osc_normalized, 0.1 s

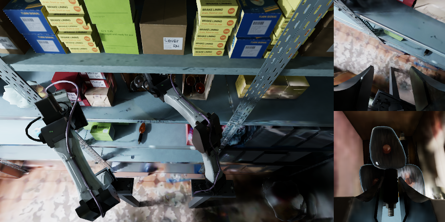R 469 11 424, 86 -13 -49, -14 -99 2, 22. L 201 369 472, 67 30 -68, 41 -91 1, 59. Camera -163 -20 1143, 54 1 -84, 2 -100 1

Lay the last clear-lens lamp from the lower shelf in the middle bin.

[0.000, -0.004, -0.001, 0.000, 0.000, 0.000, 1.00, 0.000, 0.000, 0.000, 0.000, 0.000, 0.000, -0.36]
